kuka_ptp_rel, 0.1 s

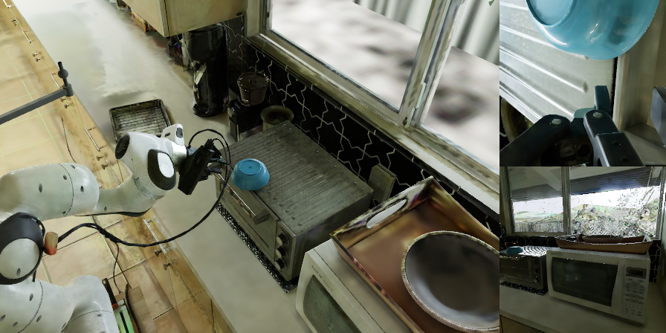R joints -1 -30 35 -146 -40 166 -25, 468 311 276, 79 8 -61, -61 -10 -79, 32. Camera 111 -570 1173, 34 64 -69, 89 -46 0

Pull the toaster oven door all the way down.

PTP_REL {A1 -0.06, A2 0.33, A3 0.17, A4 -0.08, A5 0.09, A6 -0.11, A7 -0.10}
GRIP(32.4)
